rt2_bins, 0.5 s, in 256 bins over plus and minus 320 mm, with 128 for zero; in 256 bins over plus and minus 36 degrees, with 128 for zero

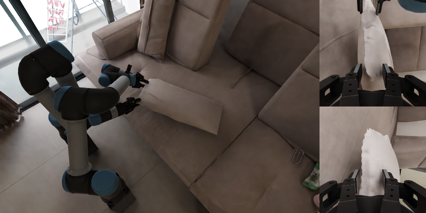R 558 122 481, 55 -77 -32, 31 -16 94, 34. L 407 11 522, 96 -8 -27, 27 -8 96, 32. Camera 61 -579 1479, 37 41 -83, 74 -67 0

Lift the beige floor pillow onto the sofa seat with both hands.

0 128 128 129 128 129 127 255 128 129 128 128 127 129 255
